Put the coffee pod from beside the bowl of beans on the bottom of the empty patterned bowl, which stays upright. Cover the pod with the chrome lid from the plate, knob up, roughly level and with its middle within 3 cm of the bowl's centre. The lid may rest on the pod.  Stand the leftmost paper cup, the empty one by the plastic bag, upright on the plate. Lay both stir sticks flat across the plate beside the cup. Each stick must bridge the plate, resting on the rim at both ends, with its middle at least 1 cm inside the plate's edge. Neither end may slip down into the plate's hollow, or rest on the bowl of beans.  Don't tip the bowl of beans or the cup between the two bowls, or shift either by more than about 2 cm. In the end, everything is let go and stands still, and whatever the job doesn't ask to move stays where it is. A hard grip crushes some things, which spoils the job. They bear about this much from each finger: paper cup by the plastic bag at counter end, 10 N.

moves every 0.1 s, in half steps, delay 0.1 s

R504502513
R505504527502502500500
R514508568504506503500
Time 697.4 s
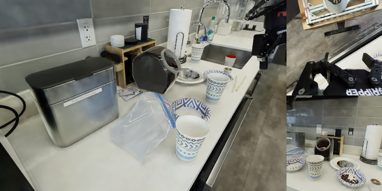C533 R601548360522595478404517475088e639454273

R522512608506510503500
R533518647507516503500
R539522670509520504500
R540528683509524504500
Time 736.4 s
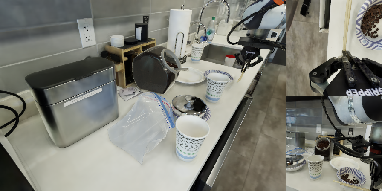C533 R634588443500600499419500559008e631466338

R436472535502520500493
R402456553500532500493
R371452569498548500493
R353458578496560501493
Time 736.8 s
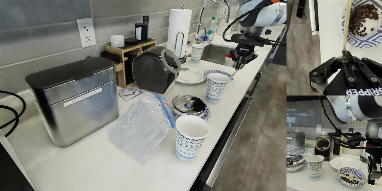C533 R622582448500600502428499569008e627467339

R347474585496570501493
R349490587494576501493
R350506591494580501492
R350516593494580501493
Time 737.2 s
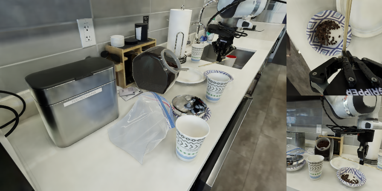C533 R598577459500600503458498591008e619474345

R347532595494572501493
R345544595493566503493
R366560582493546505493
R389574570493530505493
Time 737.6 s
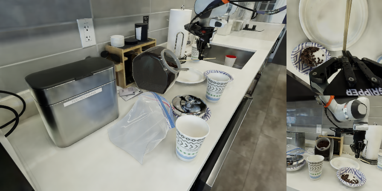C533 R577580470502600503491498600008e610488355

R429574550493516505493
R459570535495508507493
R478554520495504507493
R486540511495502507493
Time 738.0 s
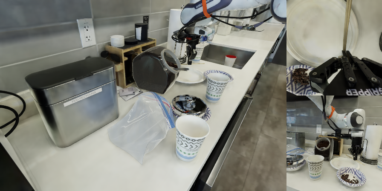C533 R570591475503600502497498600008e605502361

R486522508495502507493
R487512504494502509493
R487506502494502509493
R490504500494502509493
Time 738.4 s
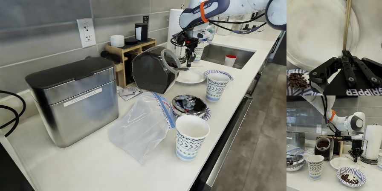C533 R569594476504600502497498600008e604505362

R490504500494502509493
R490504498494502509493
R492504498495500507493
R496504499
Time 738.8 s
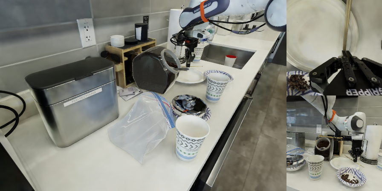C533 R568594476501600501499499600008e604506363

hold
hold
hold
hold
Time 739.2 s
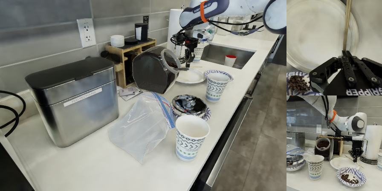C533 R568594476500600500498500600007e605507364

hold
hold
R500504498
R500508498
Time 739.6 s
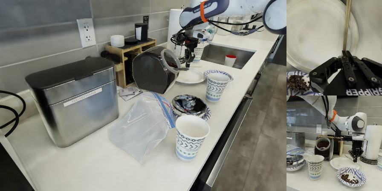C533 R568594476500600500497500600008e605507364

R500508498500500500514
R500508498500500500510
R500506498500502500509
hold
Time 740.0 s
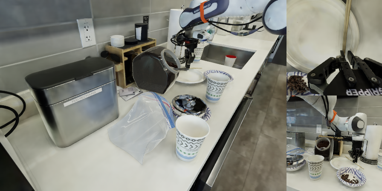C533 R568595476500600499497501600017e605508364

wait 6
R500486500
R500470500
R499432484500500502500
R498398469499500504500
R495382420495496515540
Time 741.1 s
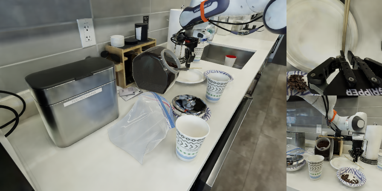C533 R568591477499600501497499600017e605503362

R494384371491492525540
R495402326488486532540
R498422298487484538540
R505454269482482541540
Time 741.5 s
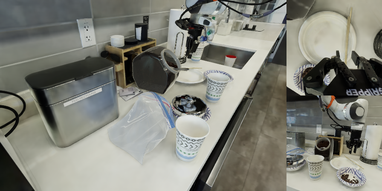C533 R563571466483599500494499600047e610486352

R516494246480480543540
R522526235477478545532
R524540234477478545523
R520536245481480547514
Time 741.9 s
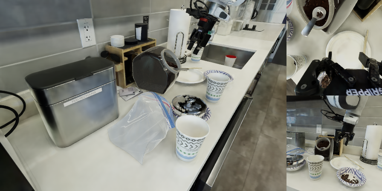C533 R561566437459590487484507598083e619467336

R512510268489482549506
R504490287495482550500
R501482292494482552500
R497482294494482552500
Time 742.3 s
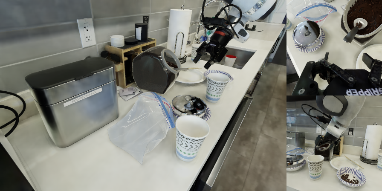C533 R560569407439575476473509596088e625458322

R494484295492482551500
R492488299493484549500
R489492300493484548500
R487496304495484546500
